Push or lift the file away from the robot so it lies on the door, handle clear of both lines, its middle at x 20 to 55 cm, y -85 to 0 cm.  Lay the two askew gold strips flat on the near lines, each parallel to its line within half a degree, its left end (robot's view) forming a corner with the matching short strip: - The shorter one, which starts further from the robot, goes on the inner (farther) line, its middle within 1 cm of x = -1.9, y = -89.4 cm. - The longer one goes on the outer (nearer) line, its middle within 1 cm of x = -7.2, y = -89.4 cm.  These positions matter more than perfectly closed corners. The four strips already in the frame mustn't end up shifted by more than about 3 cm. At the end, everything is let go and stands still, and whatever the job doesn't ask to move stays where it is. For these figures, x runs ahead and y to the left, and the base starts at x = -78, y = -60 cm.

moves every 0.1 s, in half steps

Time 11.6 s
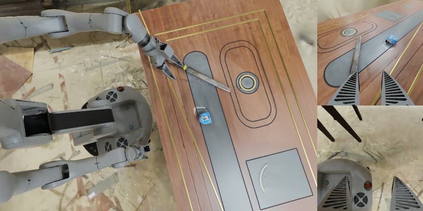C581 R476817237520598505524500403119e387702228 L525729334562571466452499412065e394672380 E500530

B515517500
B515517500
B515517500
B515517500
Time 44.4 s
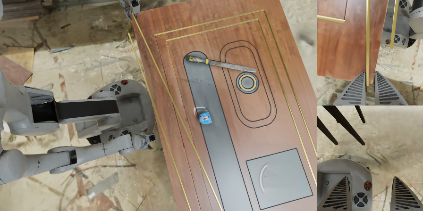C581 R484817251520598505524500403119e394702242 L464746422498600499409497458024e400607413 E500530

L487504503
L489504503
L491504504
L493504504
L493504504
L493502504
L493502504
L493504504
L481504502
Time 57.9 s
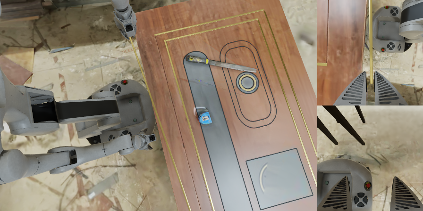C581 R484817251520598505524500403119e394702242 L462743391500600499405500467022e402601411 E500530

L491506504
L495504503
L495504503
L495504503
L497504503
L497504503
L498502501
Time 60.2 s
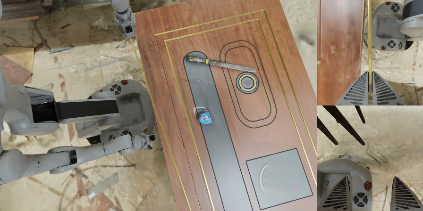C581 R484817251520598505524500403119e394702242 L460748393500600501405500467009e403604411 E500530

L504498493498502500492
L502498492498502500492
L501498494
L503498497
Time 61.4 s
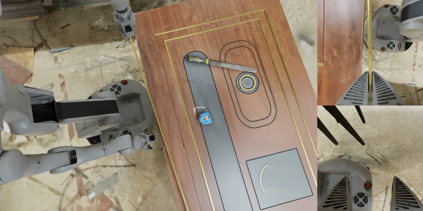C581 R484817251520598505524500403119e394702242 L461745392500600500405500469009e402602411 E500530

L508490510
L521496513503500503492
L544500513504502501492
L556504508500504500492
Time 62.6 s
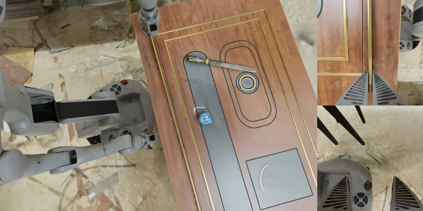C581 R484817251520598505524500403119e394702242 L491744393500600501403501475009e422607397 E500530

L526506488500502500492
L526504486
L519506488500500498492
L510504494
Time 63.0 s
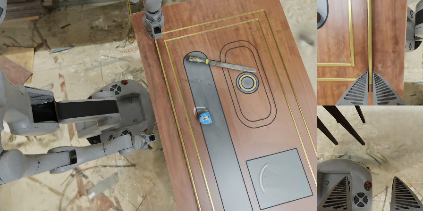C581 R484817251520598505524500403119e394702242 L496744390501600501403502476009e425608394 E500530

L507506496
L508506494
L508506494502498499492
L505506495
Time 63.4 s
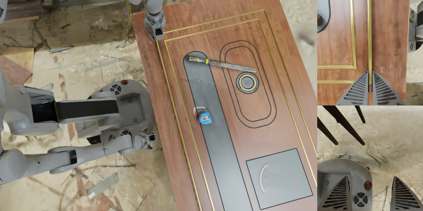C581 R484817251520598505524500403119e394702242 L497744388502600502403503476009e427609393 E500530

L503506495
L502506499
L501508502500498502492
L499512506499498506492
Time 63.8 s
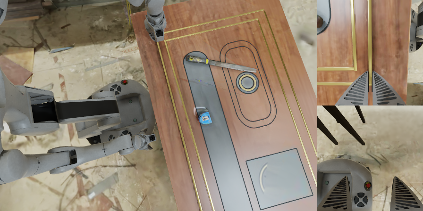C581 R484817251520598505524500403119e394702242 L498745388501600502403502476009e428609392 E500530

L497510503499498506492
L500508500
L498504500
L498504501
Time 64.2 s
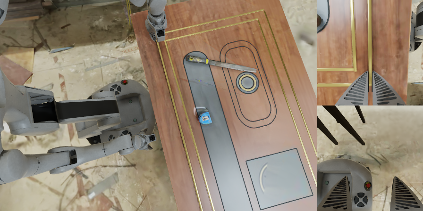C581 R484817251520598505524500403119e394702242 L498745387500600501403500476009e429610391 E500530

L498504501
L498504501
hold
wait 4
L500500502500500500516
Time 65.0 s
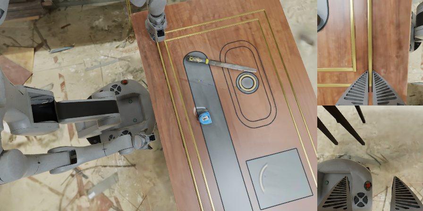C581 R484817251520598505524500403119e394702242 L498746387500600501403500476009e429611391 E500530

L500500502500500500516
L500500502500500500513
hold
hold
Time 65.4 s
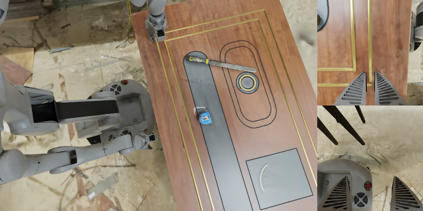C581 R484817251520598505524500403119e394702242 L498746388500600501403500476022e428610391 E500530

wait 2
L498480500
L496458501
L476432506
L458416510
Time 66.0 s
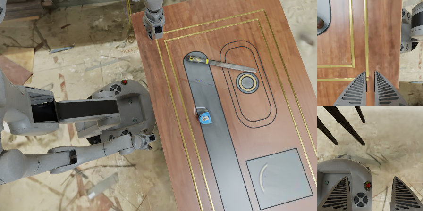C581 R484817251520598505524500403119e394702242 L494737388499600501403499476022e424604394 E500530

L443418515
L430428518
L451454517
L479474509
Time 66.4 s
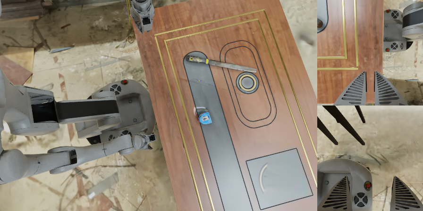C581 R484817251520598505524500403119e394702242 L483725389499600500403499476022e413595402 E500530

L488490507
L488494507
L488494505
L490494506
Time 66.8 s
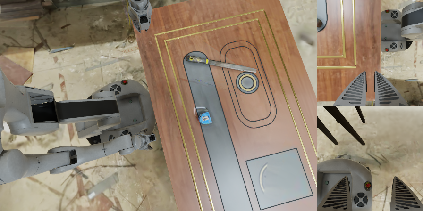C581 R484817251520598505524500403119e394702242 L481724390500600500403500476022e410594403 E500530

L490496506
L490496506
L495496505e499488496
L499498506e501488494
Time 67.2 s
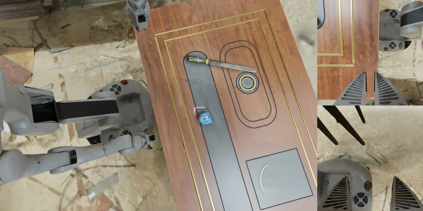C581 R484817251520598505524500403119e394702242 L478724391499600501403499475022e409593404 E500530

L506496499
L504498499
hold
hold
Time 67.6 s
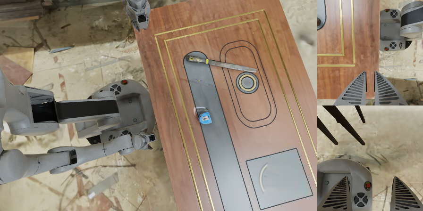C581 R484817251520598505524500403119e394702242 L479723391499600501403500475022e409592403 E500530

hold
hold
hold
hold
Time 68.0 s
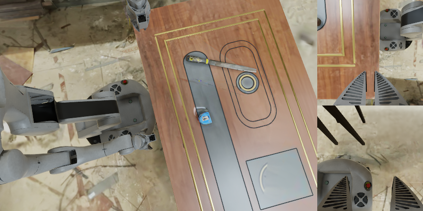C581 R484817251520598505524500403119e394702242 L479723391500600501403500475022e409592403 E500530

hold
hold
hold
hold
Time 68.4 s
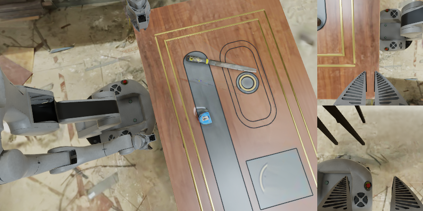C581 R484817251520598505524500403119e394702242 L479723391500600501403500475022e409592403 E500530

hold
hold
hold
hold
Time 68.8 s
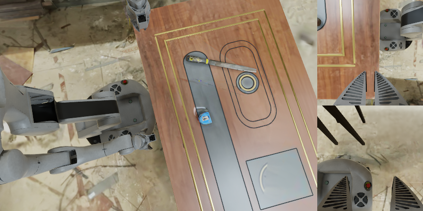C581 R484817251520598505524500403119e394702242 L479723391500600501403500475022e409592403 E500530

done
